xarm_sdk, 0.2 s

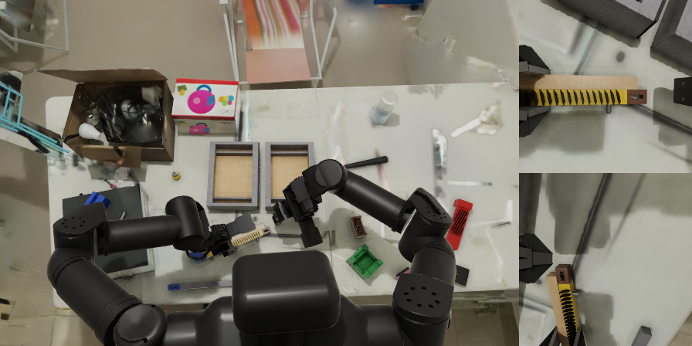R 316 -23 57, -11 34 -94, -32 88 35, 0. L 260 128 21, 9 -24 -97, -94 -35 0, 34. Camera 36 23 1308, 33 0 -94, -3 -100 -1
right.set_servo_cartesian([315.9, -22.6, 57.3, 159.4, 0.8, -160.4])
right.set_gripper_position(0)
left.set_servo_cartesian([260.2, 127.5, 21.0, -180.0, -15.1, -69.8])
left.set_gripper_position(271)

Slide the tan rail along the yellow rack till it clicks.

right.set_servo_cartesian([313.4, -21.8, 50.2, 159.9, 0.4, -160.0])
left.set_gripper_position(187)
